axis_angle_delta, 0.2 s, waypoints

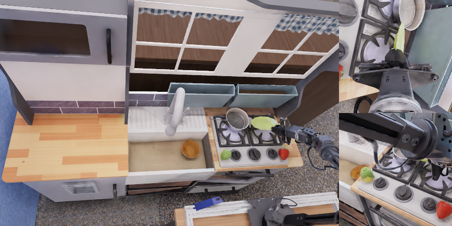R 313 -63 104, 61 24 -75, 69 29 66, 2. Camera -11 497 814, 47 -19 -86, -8 -98 18

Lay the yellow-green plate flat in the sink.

position: -1.0 3.2 1.2; rotation: -0.11 0.04 0.99 5.9; gripper: 0.0
